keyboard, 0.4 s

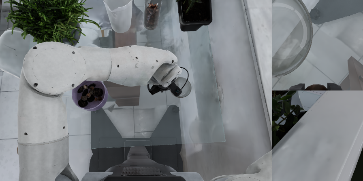R 514 446 404, -41 56 72, 87 -1 49, 80. L 128 754 195, 20 98 1, -76 15 -64, 18. Camera 855, 0 97 22, 100 0 0

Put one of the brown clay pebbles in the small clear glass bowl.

L> d42 f16 w2 q3 l1 x13
